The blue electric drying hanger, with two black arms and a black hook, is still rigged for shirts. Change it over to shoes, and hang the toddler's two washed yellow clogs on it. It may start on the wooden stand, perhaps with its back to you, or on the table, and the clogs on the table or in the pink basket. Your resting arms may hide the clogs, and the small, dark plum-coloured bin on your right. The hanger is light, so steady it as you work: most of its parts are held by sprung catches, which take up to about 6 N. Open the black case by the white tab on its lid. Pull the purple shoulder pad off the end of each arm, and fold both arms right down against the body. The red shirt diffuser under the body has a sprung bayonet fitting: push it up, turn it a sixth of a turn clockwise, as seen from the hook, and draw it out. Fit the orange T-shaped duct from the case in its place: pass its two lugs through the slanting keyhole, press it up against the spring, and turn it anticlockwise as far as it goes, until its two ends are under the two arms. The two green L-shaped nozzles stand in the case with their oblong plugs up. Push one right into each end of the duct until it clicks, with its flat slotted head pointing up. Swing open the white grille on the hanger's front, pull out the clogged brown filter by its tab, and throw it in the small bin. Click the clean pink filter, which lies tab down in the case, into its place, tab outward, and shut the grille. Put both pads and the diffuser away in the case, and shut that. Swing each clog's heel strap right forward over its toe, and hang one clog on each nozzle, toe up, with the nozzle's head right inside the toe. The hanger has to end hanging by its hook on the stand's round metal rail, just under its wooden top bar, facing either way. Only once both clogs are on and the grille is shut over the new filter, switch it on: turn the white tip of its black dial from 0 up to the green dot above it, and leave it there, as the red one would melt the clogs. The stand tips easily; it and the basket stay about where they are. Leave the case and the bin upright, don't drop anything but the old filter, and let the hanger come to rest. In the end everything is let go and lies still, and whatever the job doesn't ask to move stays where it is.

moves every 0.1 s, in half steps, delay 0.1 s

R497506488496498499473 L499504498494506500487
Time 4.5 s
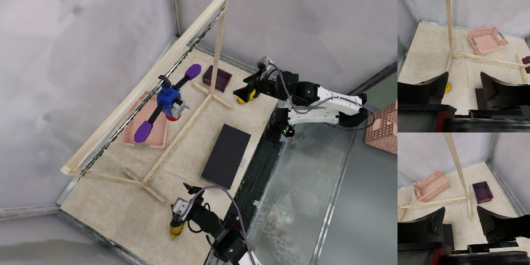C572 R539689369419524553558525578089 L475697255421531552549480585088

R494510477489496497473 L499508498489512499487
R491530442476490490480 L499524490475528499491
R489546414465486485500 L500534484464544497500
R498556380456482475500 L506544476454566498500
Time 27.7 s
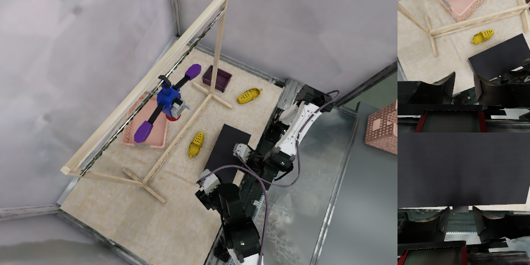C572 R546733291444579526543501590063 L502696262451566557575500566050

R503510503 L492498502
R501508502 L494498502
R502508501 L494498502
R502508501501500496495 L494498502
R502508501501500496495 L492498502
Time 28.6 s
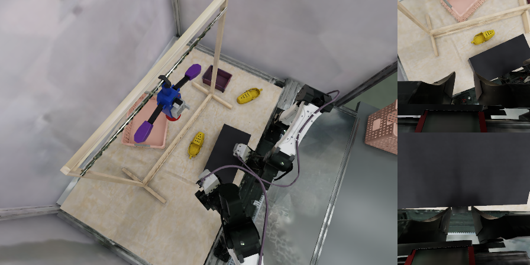C572 R546734291444579526543501590054 L502696262450566556575501566050

R502508501501498496494 L495500504
R504508501501498496494 L497498503
R504506501501498496494 L495498504
R504506501501498496494 L497500503
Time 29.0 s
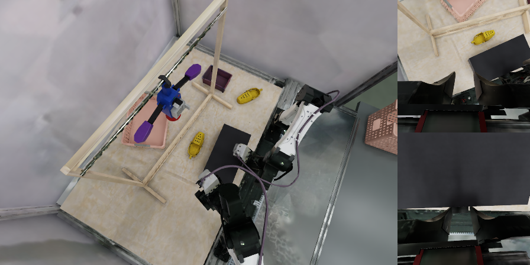C572 R546734291444579526543501590047 L502696262450566556575501566050

R504504501501498496494 L497500503
R504504501501498496494 L497500503
R504506501501498496494 L495500504
R504504501501498496494 L495500504
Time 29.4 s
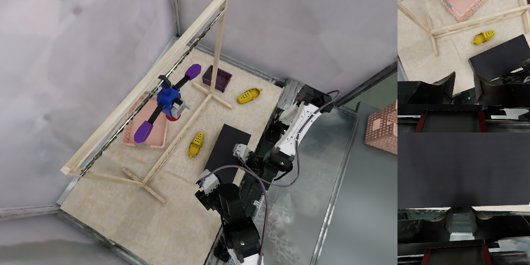C572 R546734290444579525543502590040 L502696262450566556575501566050

R504504501503498495494 L497500503
R505506503503498495495 L497500505
R504504501501498496495 L497500505
R499488502502498499507 L495500504
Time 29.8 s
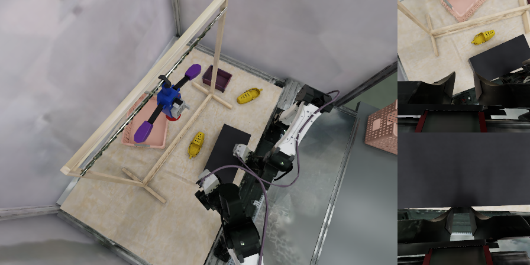C572 R546734290444579525543502590040 L502696262449566556575501566050

R494470502502498501500 L495500504
R489444505504498505500 L495500504
R482420509504498507500 L497500505
R473400514505500509500 L497500505
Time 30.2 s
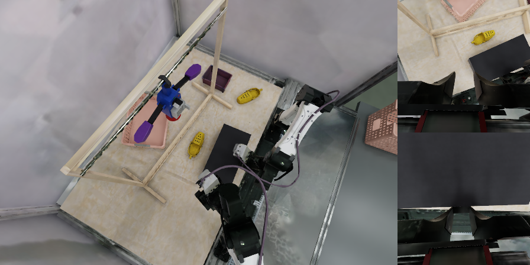C572 R545731290444578526543501590040 L502696262449566556575501567050

R465390518503500512500 L497500505
R455384525504500515500 L495500504
R446384531505500517500 L495500504
R437388536505500519500 L495500504
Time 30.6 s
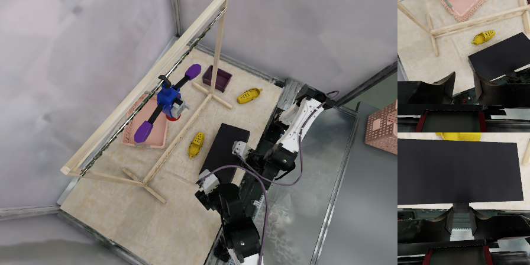C572 R542720292444578528543498590040 L502696262449566556575501567050

R428392540506500521500 L497500505
R418398541504500524500 L497500505
R410402543503500526500 L497500505
R404410545505502526500 L495500504
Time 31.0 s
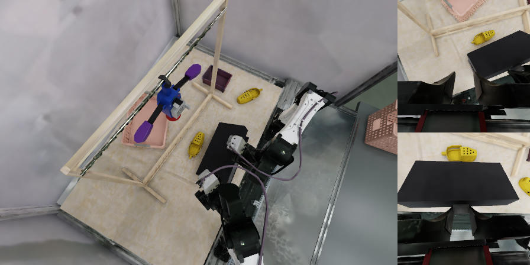C572 R535711295441576529542498591040 L502696262449566556575501567050

R401418548505502526500 L495500504
R399430546504500524500 L497500503
R397442547506500521500
R392456546508500521500
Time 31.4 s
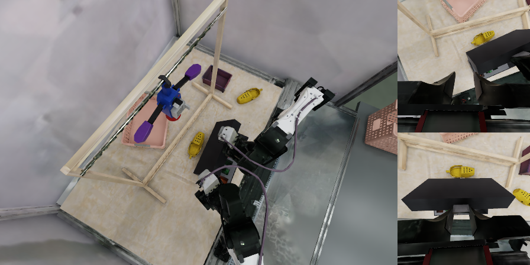C572 R522701301436571529542501591040 L502695262449565556575501567050

R398470542507500519500
R418482533508498514500
R431494529507498511500
R442504524508498506500
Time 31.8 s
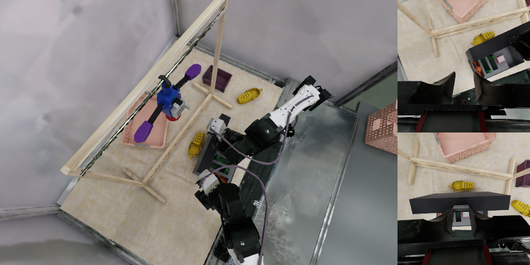C572 R510698307431566531543502590040 L501695262449565556574500567050

R449508524505498505500
R456512520
R465514518504500501500
R471514514
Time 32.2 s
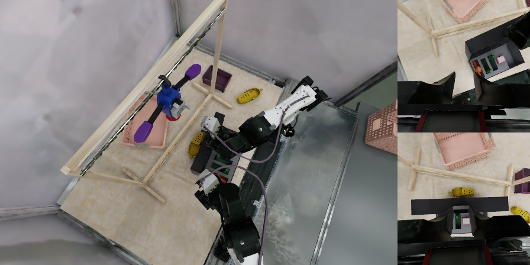C572 R505698309429563532542502591040 L501696262449565556574501567050

R475514513
R475514513
R478512512
R486512508
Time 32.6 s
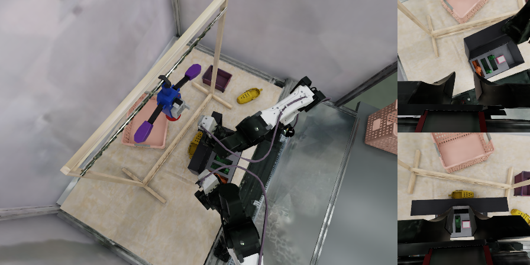C572 R501699310429562533542501591040 L501696262449565556574500567050

R491510506
R493510506
R493510506
R495504505499498498500
R495500505500500500500
R495500505
R495500505
R495500505
R495500505
R495500505
R495500504
R497500503
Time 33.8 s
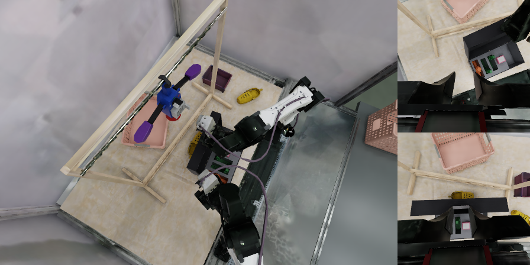C572 R501699311429562533542501591040 L501696262449565556574500567050

R497500503
hold
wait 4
R501498502500500500520
R501498502500500500520
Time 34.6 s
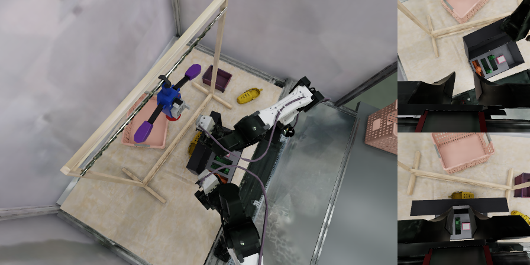C572 R500699311429562533542501591043 L501696262449565556574500567050

R500498500500500500517
R502500493
R504498491
R504498491
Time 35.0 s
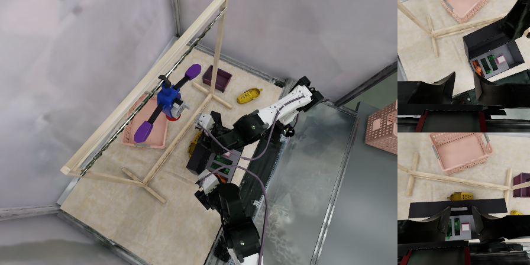C572 R500699312429562534543501590060 L501696262449565556574500567050

R504498491
R504498491
R504498491
R504498491
R504498493
R516476489
R529454486499498502500
R540426510515482508500 L507510511499500496500
R543404538529466515500 L514522521498498494500
R541394576543448521500 L537534552496494486500
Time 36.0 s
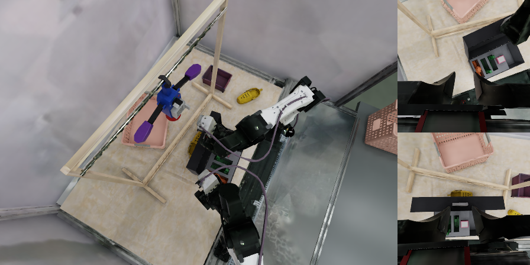C572 R504696312428562532536495593060 L502696262449565556574500567050

R534386594550434530500 L556542578497490482500
R513396602554424539495 L576558604493480481500
R495412597559416542495 L585564616493468483500
R480432580562410545495 L583554621502458491500
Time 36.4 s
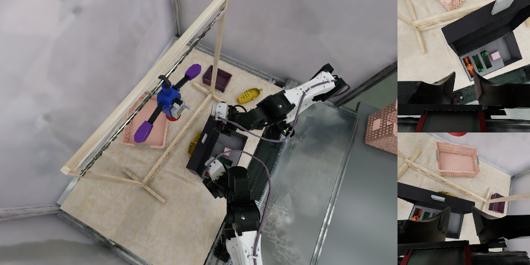C572 R511685328416549524514477596058 L512706273455574550574500567050

R472436564563406549494 L574544621510450497500
R475438544559408550495 L556536615516446504500
R481438528556412553494 L544532615517444510500
R489438507547420549494 L526530595516450512500
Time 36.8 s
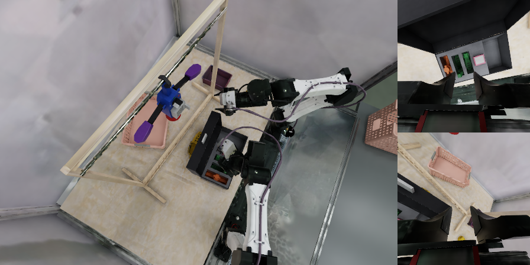C572 R512685348406533504486450585051 L527719294448577538560501580050

R496440493539428545495 L515526577514456515500
R496442478529442538494 L500514546512466513500
R499448473521452532494 L493500529510474514500
R499456467513464525495 L491490511505482511500
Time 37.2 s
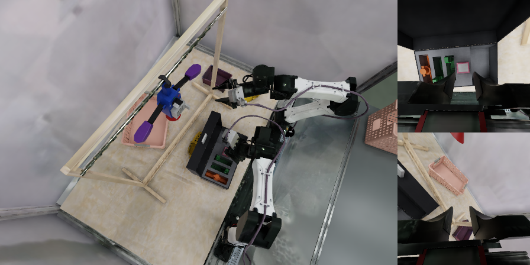C572 R512683352404524488475437574044 L531726305440573532546499589050

R500462471508474521500 L490486503503490510500
R501464475505482517500 L493486498500494508500
R502466479502486516500 L492486494498496509500
R502468483502490514500 L492490492496498507500
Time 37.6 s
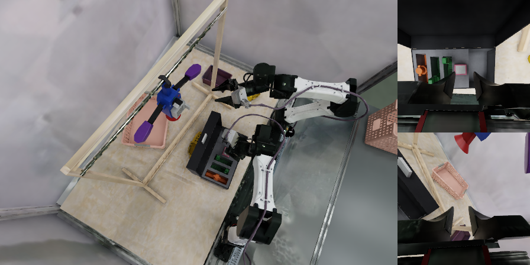C572 R512682350404521480471434569041 L530726307438572531541497591050

R500466484500490515500 L494492491496500507500
R500466485500492515500 L494492491496500507500
R500466485500492515500 L494492491496500507500
R500466485500492515500 L494492491496500507500
R500466485500492515500 L494492491496500507500
R500466485500492515500 L494492491496500507500
R500466485500492515500 L494492493496500507500
R500468485500492515500 L495492495497500505500
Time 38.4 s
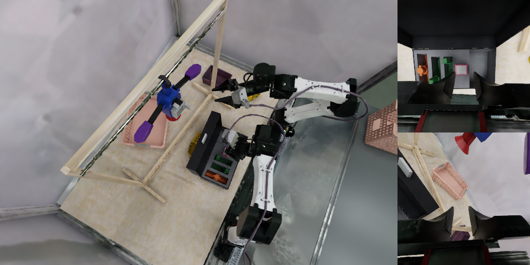C572 R512681350404520480471433569041 L530726306436571530541498591050

R502470485501492512500 L498494499
R503478489500494508500 L498494501
R502488491499494504500 L499494502
R500492494499496504500 L499494502
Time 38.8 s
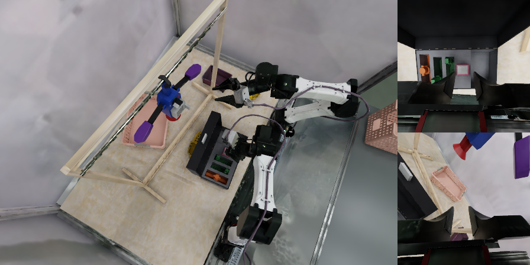C572 R512678350404517478473432568041 L529725305436571530541499591050

R500492494499496504500 L499494502
R500492494 L499494502
R500494494 L499494502
R500494494 L501494502
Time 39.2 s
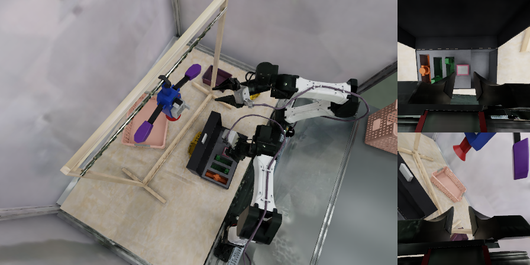C572 R512678349404516478473432568041 L529725305436571530541499591050

R500496494 L501496502
R500496494
R500496494
R500496494
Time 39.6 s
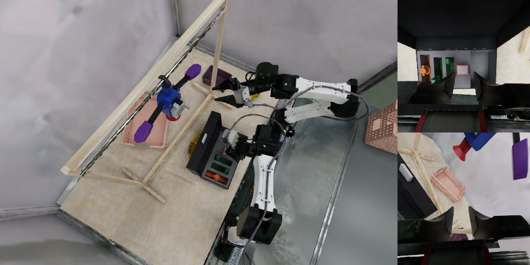C572 R512678349404516478473432568041 L529725305435570530541499591050

R500496494
R500496494
R500496494
R500496494
R500496494 L498510499498500499500
R501496496 L497520497
R501496496 L493534496496498499500
R501496496 L491548496495498497500
R500496494 L490548494493498498500
R500496494 L492550494493498498500
R502496493 L493544496
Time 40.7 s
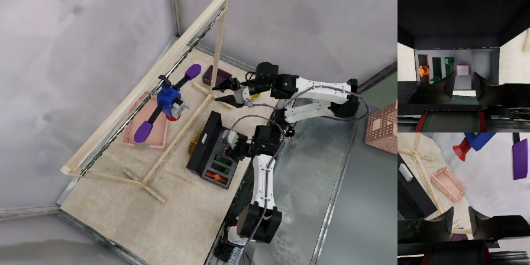C572 R512678349404516478473432568041 L529728305435571529541501591050

R500496494 L490542494
R500496494 L490542492
R500496494 L488540493
R501496496 L488538495497496497500
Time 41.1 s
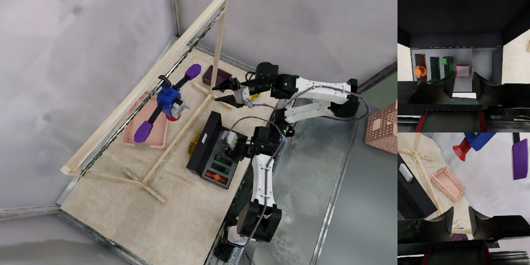C572 R512678349404516478473432568041 L529732305435571529541501591050

R501496496 L488532495497496497500
R500496494 L490526494497498497500
R500496494 L490522494
R500496494 L490522492
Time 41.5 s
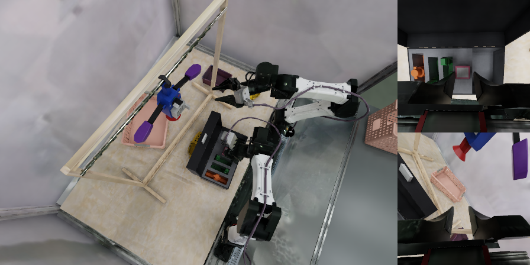C572 R512678349404516478473432568041 L529733305435571528541501591050

R500496494 L490514494
R500496494 L490510494498498499500
R500496494 L492510494
R501496496 L492510494
R501496496 L492510494
R501496496 L492510494
R500496494 L490510494
R502496493 L492510494
R500496494 L492510494
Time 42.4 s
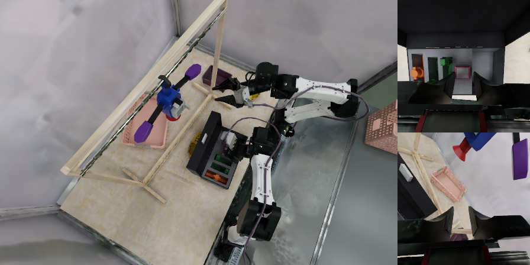C572 R512678349404516478473432568041 L528733306435570528540500591050

R500496494 L496510495
R500496494 L496510495
R500496494 L496510495
R501496496 L496510495
R501496496 L496510495
R501496496 L496510495
R500496494 L496510495
R500496494 L497508497
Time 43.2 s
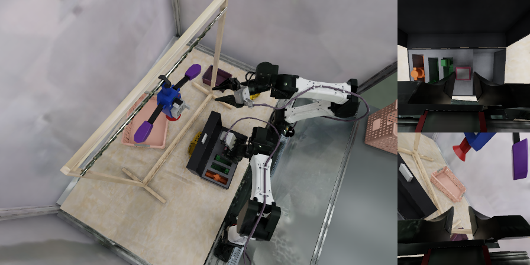C572 R512678349404516478473432568041 L528734305435571528540501592050

R500496494 L500504500
R501496496
R501496496 L502504499
R501496496 L502502499
R500496494 L502504499
R500496494 L504502499
R500496494 L504502499
R501496496 L502504499
R500496494 L502504499
R501496496 L502502499
R500496494 L502504499499500498460
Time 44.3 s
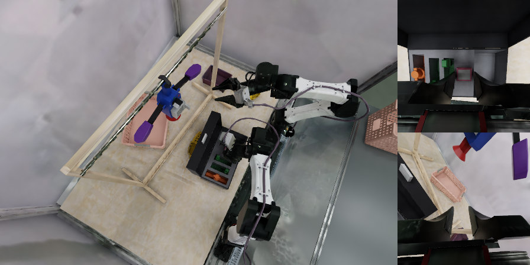C572 R512678349404516478473432568041 L527734305435571527540501592050

R501496496 L504504499499500498460
R500496494 L504502499499500498461
R500496494 L503502497499500498461
R502496493 L503504497499500498461
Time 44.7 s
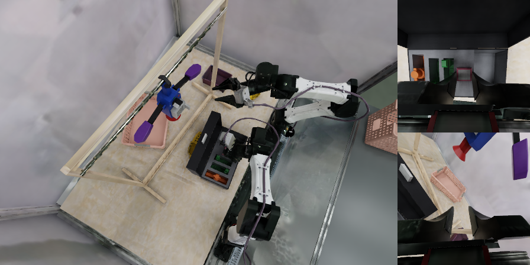C572 R512678349404516478473432568041 L527734305435571527540501592040

R500496494 L503502497
R500496494 L503502497
R500496494 L504502499
R501496496 L504502499
R501496496 L504502499
R501496496 L504502499
R500496494 L504502499
R500496494 L503504497
R500496494 L504502499
R501496496 L501502498
R501496496 L501502498
R500496494 L503502497
R500496494 L504502499
R500496494 L504486499
R501496496 L506468500501500496490
R500496494 L503434497502502493490
R501496496 L501400498504502493490
R500496494 L495382491520504482490
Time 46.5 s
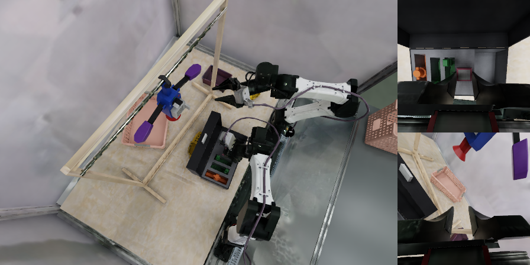C572 R512678349404516478473432568041 L528731305436572526540502592040

R500496494 L491376482532508473490
R507498479504490505500 L488380472551512459490
R514498467507486511500 L489388476564516452490
R530500434518474522500 L498394494580520445490
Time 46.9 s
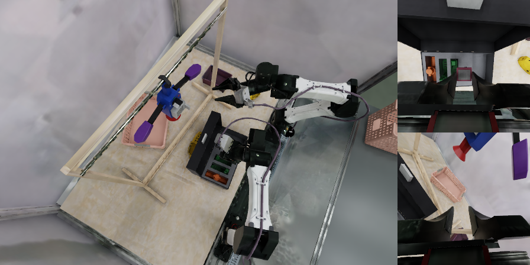C572 R512678349404515477473431567041 L524715299447575540539479590040

R543496405530464533500 L508388514596522443490
R556492371544450548500 L514374529610524439490
R564486356553442558500 L518356536619526436490
R564484354557442563500 L519340538621528436490
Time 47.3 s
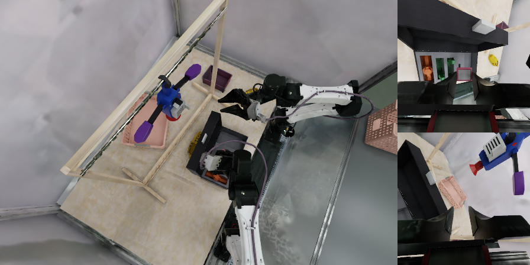C572 R519681335408507461472419552041 L520706296465566566531441575040

R563484358557446565500 L521332532620530438490
R553482382549456559500 L524340520605532444490
R545484401543464552500 L527350509595532451490
R529482438532478541500 L530370504574532465490
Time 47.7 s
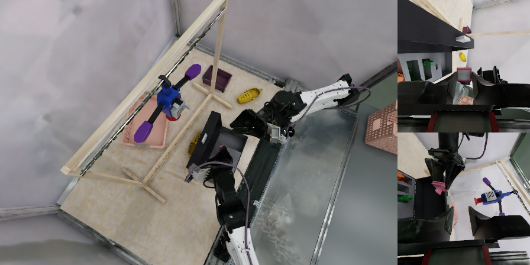C572 R530681311426497433484404522041 L517693297482537591509408539040

R518486460523488531500 L532390497560528475490
R506492484514496521500 L531410498542524488490
R500496494508500512500 L528426497532518495490
R496500501504502505500 L522438498525514501490
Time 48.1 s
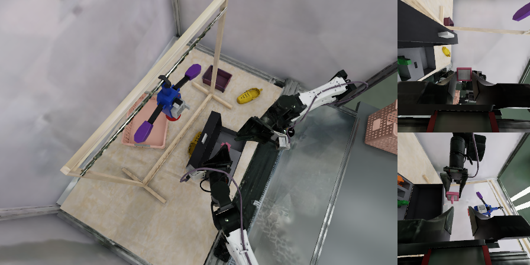C572 R533679305433494426497401510041 L519685298493519598498402519040

R496502501 L518446497521510502490
R496502501 L514450498520508505490
R496500501 L512452499518506505490
R496500501 L512452499518506505490
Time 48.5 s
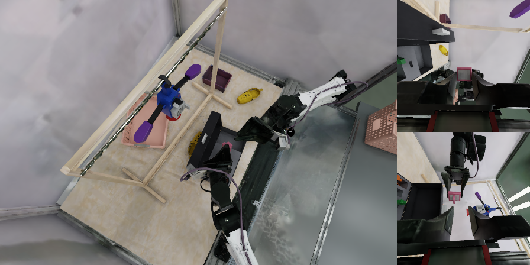C572 R533679305433494426499400509041 L520683298495517598497401517040

R496502501 L512454499518506505490
R496502501 L512452499518506505490
R496500501 L512454499518506505490
R496502501 L512454499518506505490
R496502501 L512454499518506505490
R496502501 L512454497516506506490
R496502501 L512456497516506506490
R496502501 L512456497516506504490
R496500501 L512456499516506504490
R496500501 L512456499516506506490
L512456497516506506490
L512456497516506504490
